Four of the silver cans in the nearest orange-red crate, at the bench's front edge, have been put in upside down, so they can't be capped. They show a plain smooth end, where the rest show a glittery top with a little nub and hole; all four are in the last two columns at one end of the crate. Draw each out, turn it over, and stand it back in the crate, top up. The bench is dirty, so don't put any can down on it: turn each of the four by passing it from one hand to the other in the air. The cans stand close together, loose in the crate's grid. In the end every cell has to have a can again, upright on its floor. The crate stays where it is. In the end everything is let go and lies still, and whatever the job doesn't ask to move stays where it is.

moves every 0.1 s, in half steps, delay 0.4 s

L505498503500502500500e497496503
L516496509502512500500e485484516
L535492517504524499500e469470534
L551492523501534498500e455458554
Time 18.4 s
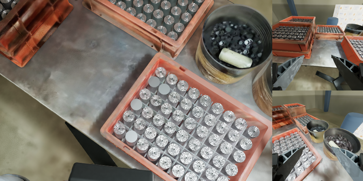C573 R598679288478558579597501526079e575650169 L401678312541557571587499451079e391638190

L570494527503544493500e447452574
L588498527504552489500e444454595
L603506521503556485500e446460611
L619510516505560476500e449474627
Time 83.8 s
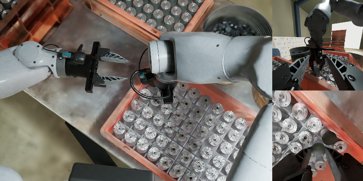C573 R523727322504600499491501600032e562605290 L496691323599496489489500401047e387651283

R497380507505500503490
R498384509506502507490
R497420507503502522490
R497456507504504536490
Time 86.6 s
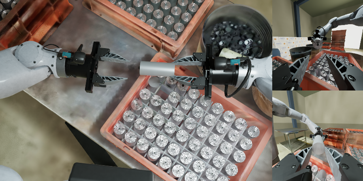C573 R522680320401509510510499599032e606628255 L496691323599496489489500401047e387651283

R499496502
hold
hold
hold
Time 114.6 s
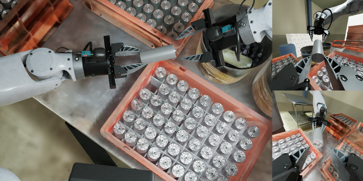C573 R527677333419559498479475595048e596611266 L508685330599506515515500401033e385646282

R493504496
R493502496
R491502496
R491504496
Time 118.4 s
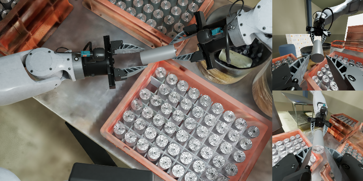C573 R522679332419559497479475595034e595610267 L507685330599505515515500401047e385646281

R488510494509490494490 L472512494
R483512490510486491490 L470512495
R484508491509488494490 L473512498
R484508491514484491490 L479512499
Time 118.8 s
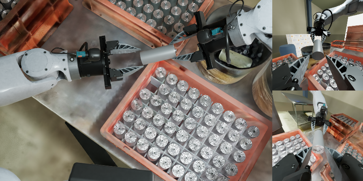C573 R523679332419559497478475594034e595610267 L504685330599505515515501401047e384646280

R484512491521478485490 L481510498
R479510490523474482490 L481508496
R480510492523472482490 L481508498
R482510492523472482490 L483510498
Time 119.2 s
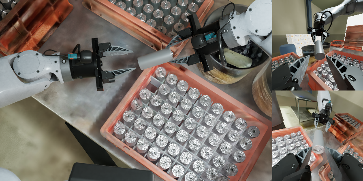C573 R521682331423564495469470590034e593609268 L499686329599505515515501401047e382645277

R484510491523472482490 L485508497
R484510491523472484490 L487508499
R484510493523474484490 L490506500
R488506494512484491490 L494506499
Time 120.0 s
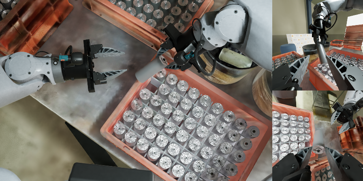C573 R516688329443582495433458561034e587603271 L494687328599505515515501401047e380644274

R493508497516482488490 L495504497
R490506494514484491490 L496504499
R491506496518480488490 L495504497
R493508497521476485490 L493506497
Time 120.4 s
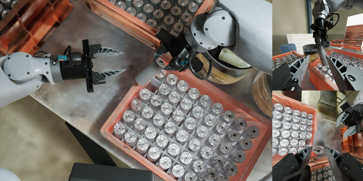C573 R515690328451587497423458549034e585601272 L493688328599505515515501401047e380644273

R491502498512484491490 L496506499
R493500497512484489490 L496506499
R496502501519478483490 L494504499
R493504497523474482490 L491504498
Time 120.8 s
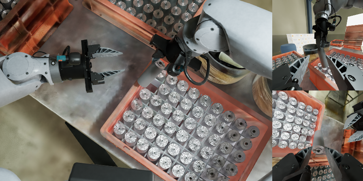C573 R515692328459591502414461533034e584599272 L493688328599505515515501401047e379644273

R495504497523472484490 L492506500
R495504495523472482490 L492506500
R493504497523474482490 L494504499
R493504497523474482490 L494504499
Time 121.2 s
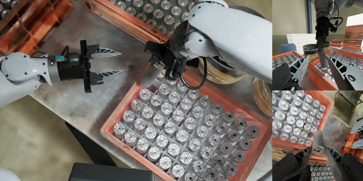C573 R515693328468594508407467516034e582597272 L492688328599505515515501401047e379644272

R495504497523474482490 L496504499
R495504495521474483490 L496504499
R495504495521474483490 L496504499
R495504497519476485490 L498504499
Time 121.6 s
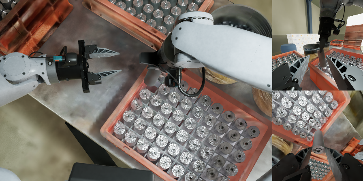C573 R515695328478596519403479493034e580595272 L491688328599505515515501401047e379644272

R495506497516480488490 L498504500
R498506499510486491490 L498504500
R499504496505494495490 L498504500
L500504498
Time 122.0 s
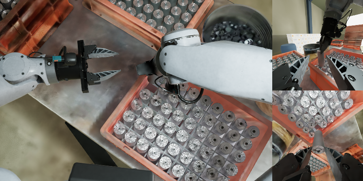C573 R515696328485594530404493473034e578593272 L490688328599505515515501401047e379644271

L500504498
hold
hold
hold
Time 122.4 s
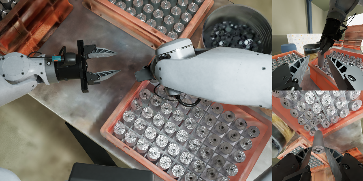C573 R514696328487593535406500466034e577593273 L490688328599505515515501401047e379644271

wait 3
R498504500
R496510501
R498514499498500499490
R500514498
R500516500
R500520502
R500524502
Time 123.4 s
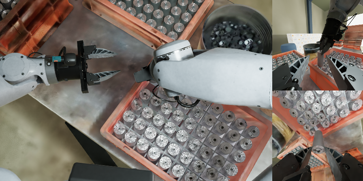C573 R514697328487593536406500466034e576593273 L490689328599506515515500401047e379644271

R500524500
R500522498
R500522500
R500522500
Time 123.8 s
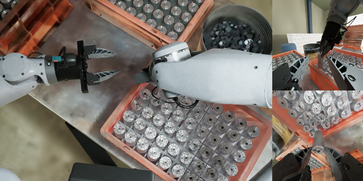C573 R514700328488593535406501466034e575594275 L490689328599506515515500401047e379644271

R500520500
R500518500
R500520500
R500522500
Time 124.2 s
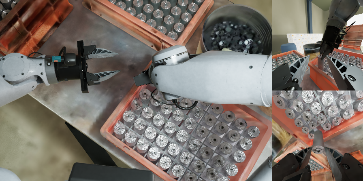C573 R514704328488593535406501466034e575596277 L490689328599506515515500401047e379644271

R500524500
R500522500
R500522500
R500522500
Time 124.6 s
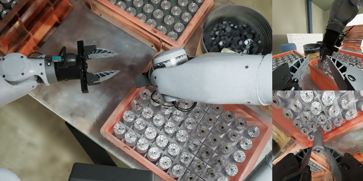C573 R514708328488593535406501466034e574598279 L490689328599506515515500401047e379644271

R500520500
R500520500
R500520500
R500522500
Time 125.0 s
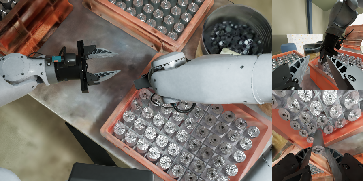C573 R514712328488593535406501466034e573600281 L490689328599506515515500401047e379644271

R500522500
R500522500
R500522500
R500522500
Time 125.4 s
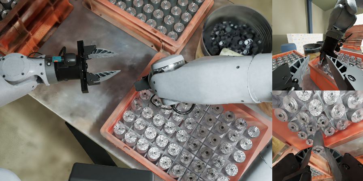C573 R514716328488593535406501466034e573602283 L490689328599506515515500401047e379644271

R500520500
R500518500
R500516500
R500516500
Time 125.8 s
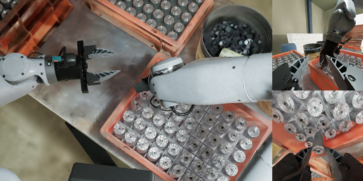C573 R514719328488593535406501466034e572604285 L490689328599506515515500401047e379644271

R498514500
R500514500
R500512500
R500512500
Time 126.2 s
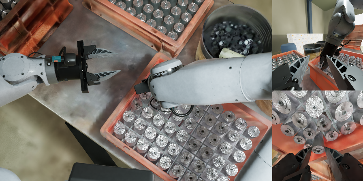C573 R514722328488593535406501466034e571606286 L490689328599506515515500401047e379644271

R498510500
R500510500
R500510502
R500510502
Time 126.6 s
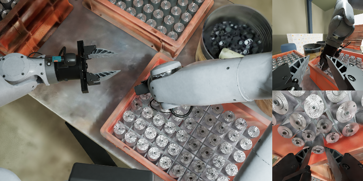C573 R514725328488593535406501466034e571608287 L490689328599506515515500401047e379644271

R500508500
R500508500
R500510500
R500510500
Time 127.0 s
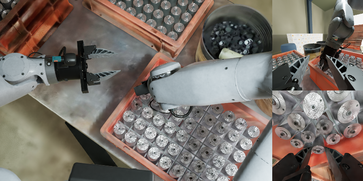C573 R514726328488593535406501466034e570609288 L490689328599506515515500401047e379644271

R500510500
R500508502
R500506500
hold
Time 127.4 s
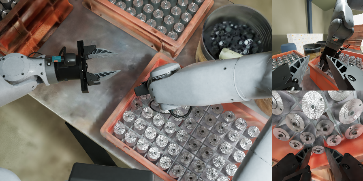C573 R514728328488593535406501466034e570609289 L490689328599506515515500401047e379644271

hold
hold
hold
hold
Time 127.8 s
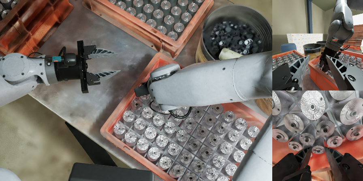C573 R514729328488593535406501466034e570610289 L490689328599506515515500401047e379644271

hold
hold
R500500502500500500514
R500500502500500500508
R500500500500500500505
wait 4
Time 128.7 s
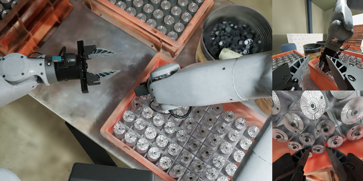C573 R514729328488593535406501466042e570610289 L490689328599506515515500401047e379644271

R500488498
R500476498
R507446503
R514422505
R539406509
R560402511
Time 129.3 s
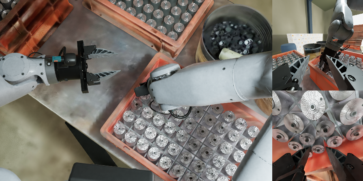C573 R514728328488593535406501466042e570609288 L490689328599506515515500401047e379644271

R581406514
R588412515
R583426512
R575436511
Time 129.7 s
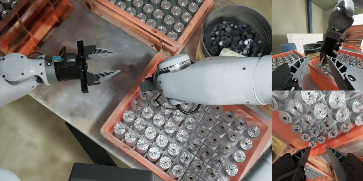C573 R519714327488594533406501465042e576601279 L490689328599506515515500401047e379644271

R553456508
R535470508
R515484505
R505492503
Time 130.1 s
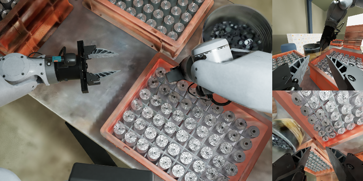C573 R535699329488593534406501465042e588596263 L490689328599506515515500401047e379644271

hold
hold
hold
hold
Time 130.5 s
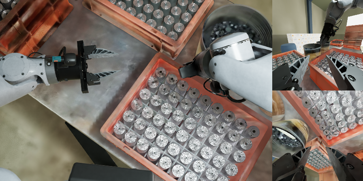C573 R541694330488593535406501466042e593596256 L490689328599506515515500401047e379644271

hold
hold
hold
hold
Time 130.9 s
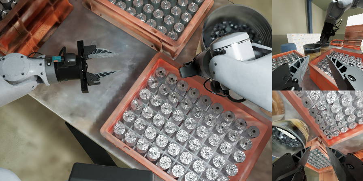C573 R541694330488593535406501466042e593596256 L490689328599506515515500401047e379644271

hold
hold
hold
hold
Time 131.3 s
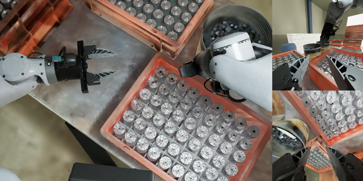C573 R541694330488593535406501466042e593596256 L490689328599506515515500401047e379644271

hold
hold
hold
hold
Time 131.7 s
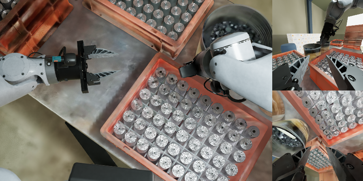C573 R541694330488593535406501466042e593596256 L490689328599506515515500401047e379644271

done
